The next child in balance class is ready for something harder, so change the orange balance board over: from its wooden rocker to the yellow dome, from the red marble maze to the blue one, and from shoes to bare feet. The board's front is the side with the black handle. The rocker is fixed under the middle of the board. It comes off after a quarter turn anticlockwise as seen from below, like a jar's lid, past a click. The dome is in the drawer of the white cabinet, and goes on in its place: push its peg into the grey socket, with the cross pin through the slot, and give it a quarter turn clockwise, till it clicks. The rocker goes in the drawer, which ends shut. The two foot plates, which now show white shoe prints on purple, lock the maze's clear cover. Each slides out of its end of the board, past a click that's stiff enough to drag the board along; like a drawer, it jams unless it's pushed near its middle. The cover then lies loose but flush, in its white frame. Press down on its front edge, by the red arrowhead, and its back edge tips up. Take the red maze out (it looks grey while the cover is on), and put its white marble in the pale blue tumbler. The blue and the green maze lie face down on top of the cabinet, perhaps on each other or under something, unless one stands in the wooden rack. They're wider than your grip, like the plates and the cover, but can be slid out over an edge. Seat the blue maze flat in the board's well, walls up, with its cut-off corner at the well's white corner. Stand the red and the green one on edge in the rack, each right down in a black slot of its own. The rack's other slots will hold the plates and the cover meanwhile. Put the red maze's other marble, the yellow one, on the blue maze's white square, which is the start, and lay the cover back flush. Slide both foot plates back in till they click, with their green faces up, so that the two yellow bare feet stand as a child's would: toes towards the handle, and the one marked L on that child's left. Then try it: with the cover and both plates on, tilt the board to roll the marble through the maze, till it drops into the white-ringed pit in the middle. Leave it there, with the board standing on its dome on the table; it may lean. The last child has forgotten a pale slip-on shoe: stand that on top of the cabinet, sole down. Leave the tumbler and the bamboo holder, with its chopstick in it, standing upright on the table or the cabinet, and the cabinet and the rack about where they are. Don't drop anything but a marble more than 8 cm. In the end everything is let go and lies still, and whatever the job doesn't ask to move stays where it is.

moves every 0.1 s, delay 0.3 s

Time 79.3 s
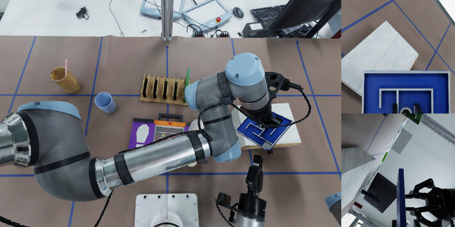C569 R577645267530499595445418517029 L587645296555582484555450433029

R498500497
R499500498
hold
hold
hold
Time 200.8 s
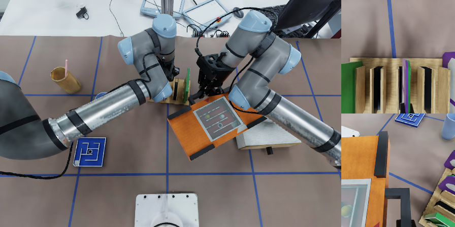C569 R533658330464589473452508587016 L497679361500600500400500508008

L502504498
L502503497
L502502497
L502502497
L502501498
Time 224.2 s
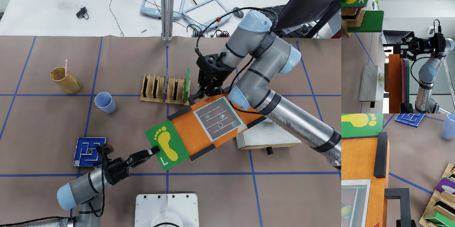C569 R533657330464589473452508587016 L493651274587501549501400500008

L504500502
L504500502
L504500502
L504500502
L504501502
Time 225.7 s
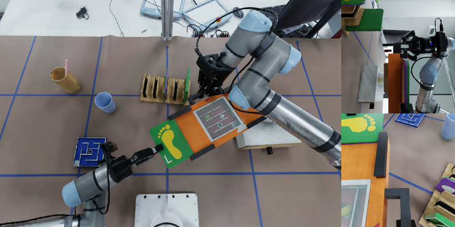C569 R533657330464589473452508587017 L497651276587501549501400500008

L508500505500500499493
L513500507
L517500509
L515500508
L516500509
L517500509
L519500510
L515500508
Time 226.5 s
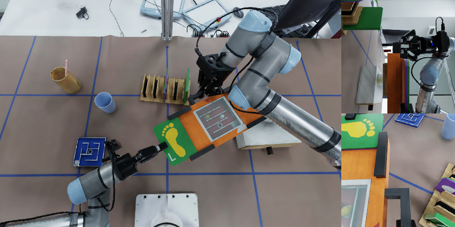C569 R533657330464589473452508587016 L500651278587500549500400500008

L516500509
L517500509
L519500510
L516499509
L511499507
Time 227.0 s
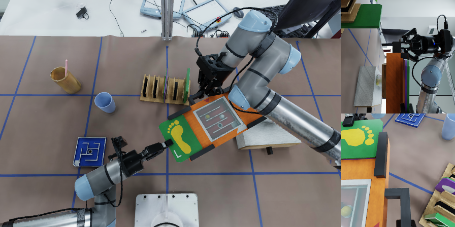C569 R533657330464589473452508587016 L505651281587500549500400500008

L506499504
L503500502501500500515
L501500501501500500515
L500500501501500500515
L500500500500500500515
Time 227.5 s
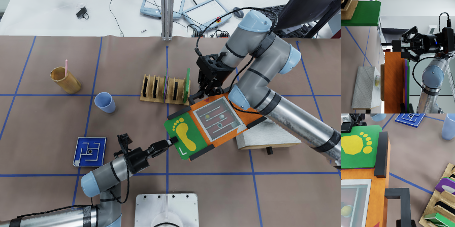C569 R533657330464589473452508587016 L509651283587500549500400500008

L499500500500500500510
hold
hold
hold
hold
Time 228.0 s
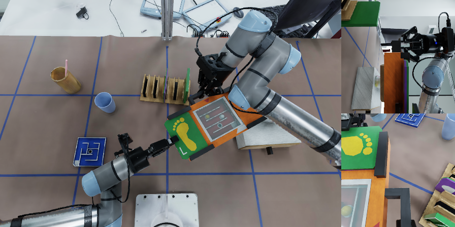C569 R533657330464589473452508587016 L510651283587500549500400499022

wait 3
L496500497
L490500494
L487500492
L483500490
L481500489
L482500490
L478482488
L474465486
L471448484500500500506
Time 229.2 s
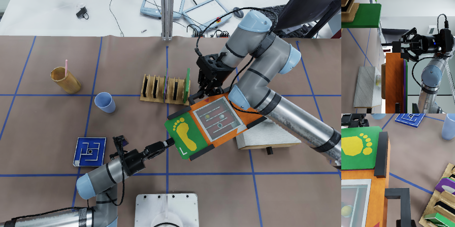C569 R533657330464589473452508587017 L505651281587500549500400500022

L468438482500500500506
L475449486520500511506
L482464491539500521506
L490479495558500531500
L495490498570500538500
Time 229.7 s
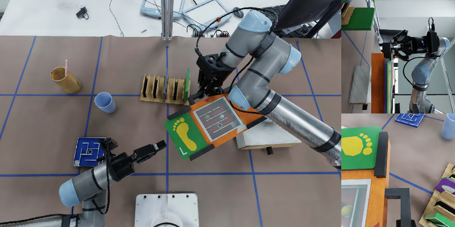C569 R533657330464589473452508587017 L498640277587500549500400499024

L498495499577500541500
L499498499580500543500
L500499499562500533500
L500500500544500524500
L500500500527500515500
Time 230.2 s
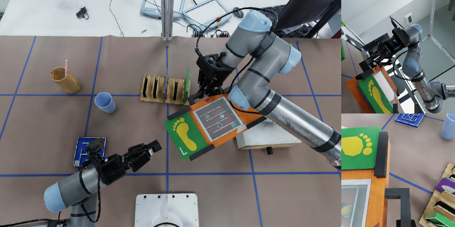C569 R533657330464589473452508587017 L494633275587500549529420447028

L500500500514500508500
L500500500507500504500
L500500500503500501500
hold
hold
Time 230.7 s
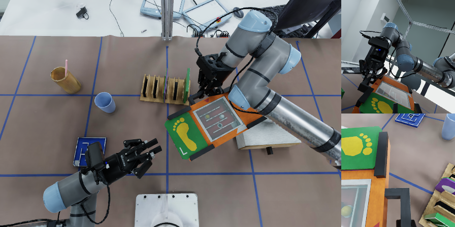C569 R533657330464589473452508587017 L494633275587500549544459420028

hold
hold
hold
hold
hold
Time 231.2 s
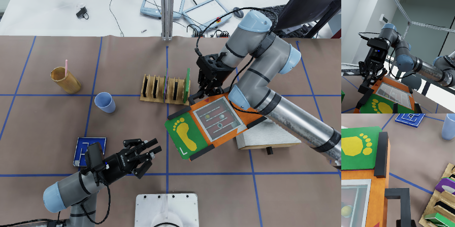C569 R533657330464589473452508587017 L494633275587500549545461419028

hold
R496503499500502500490
R491507498500503499490
R486510497500504499490
R483513496501505498490
R481514496501505498490
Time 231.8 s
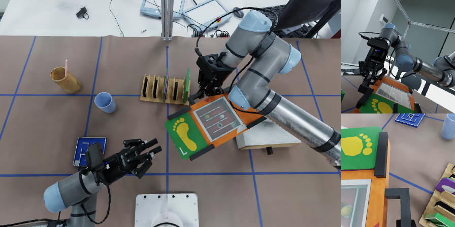C569 R533657330464589473452508588017 L494633275587500549545461420028

R485511497501505498490
R484511497501505498490
R484511497501505498490
R482512496501505498490
R481514496501505498490
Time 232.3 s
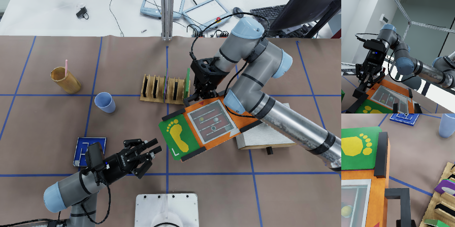C569 R529661329465590475456508590017 L494633275587500549545461420028

R480514496500506498490
R484511497500505499490
R484511497500505499490
R483511496501505498490
R482513496501505498490
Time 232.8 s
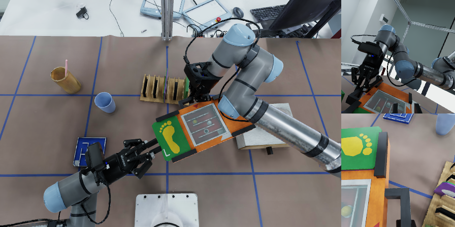C569 R524665327465591477462508592017 L494633275587500549545461419028

R481514496501505498490
R480514496501506498490
R484511497501504498490
R484511496501505498490
R483511496501505498490
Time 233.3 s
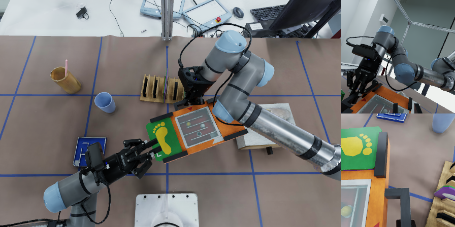C569 R519668326466592480467509594017 L494633275587500549545461419028

R482512496500505498490
R481513496500506498490
R480514496500506498490
R484511497501505499490
R484511497501504499490
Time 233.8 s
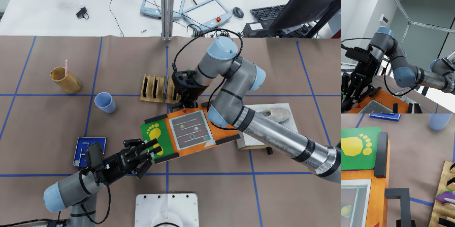C569 R514672325467593482472509596017 L494633275587500549545461419028

R483511496501505498490
R482512496501505498490
R480513496501505498490
R480514495501506498490
R484511497501504499490
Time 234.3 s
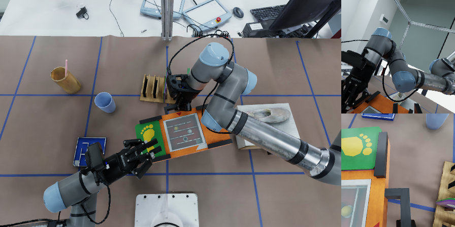C569 R509676323468593484478509597017 L494633275587500549545461419028

R483511496501505498490
R483511496501505498490
R482512496500505498490
R480513496500506498490
R480513496500506498490
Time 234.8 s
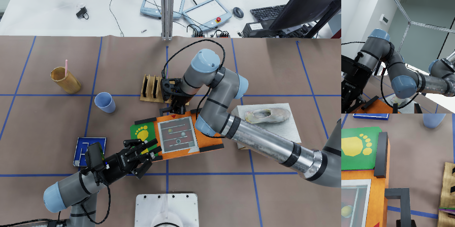C569 R504680322469594487483508598017 L494633275587500549545461419028

R484510497501505499490
R484511497501504499490
R484512497501504499490
R483514496501504498490
R482515496501505498490
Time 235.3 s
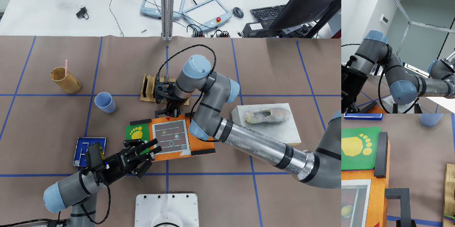C569 R499683321470595489489508599017 L494633275587500549545461419028

R485512497501504498490
R487512497501504499490
R490512498
R493513499
R495514499
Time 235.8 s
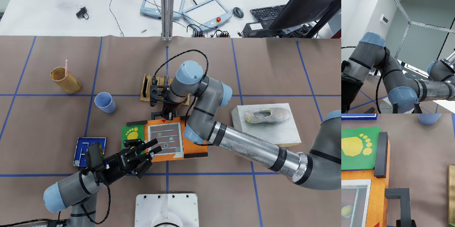C569 R495688320472595491494508599017 L494633275587500549545461419028

R496515500
R497516500
R498512500
R498508500
R498504500500500500514
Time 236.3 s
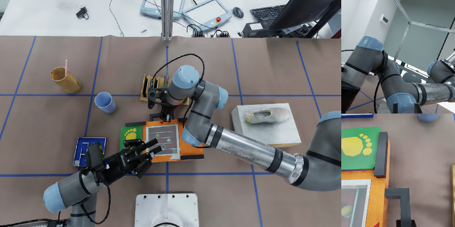C569 R493692319472596492496507600017 L494633275587500549545461419028

R498502500500500500510
R499501500500500500510
R499500500500500500510
R499500500500500500509
hold
